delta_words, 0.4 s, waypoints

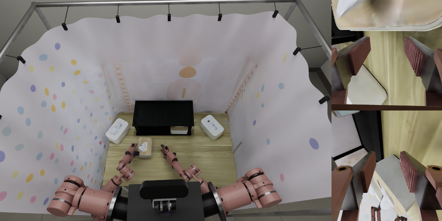R -41 1323 449, -44 52 73, -2 81 -59, 33. L -244 1349 460, 10 79 60, -5 61 -79, 47. Camera 1402, -1 86 50, 100 1 0

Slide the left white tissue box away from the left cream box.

R right 1 down 5 near 1 tipaway 0 close 2 L right 3 down 5 tipnear 3 cw 2 tipright 4 open 1
